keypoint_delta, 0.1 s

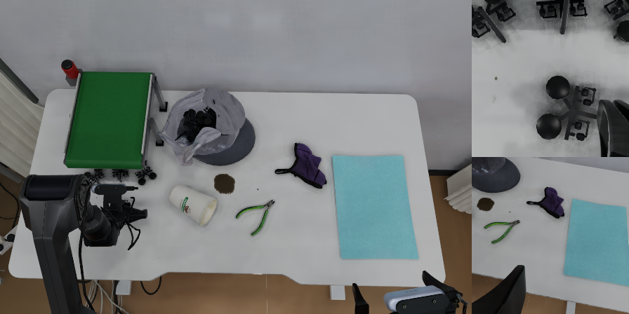R 281 761 48, -9 66 75, 98 -5 17, 125. L -316 1078 280, -2 86 52, 100 1 3, 4. Camera 1116, -1 93 37, 100 1 0

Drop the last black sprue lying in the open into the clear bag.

R500500500 L500491499495499500504499500
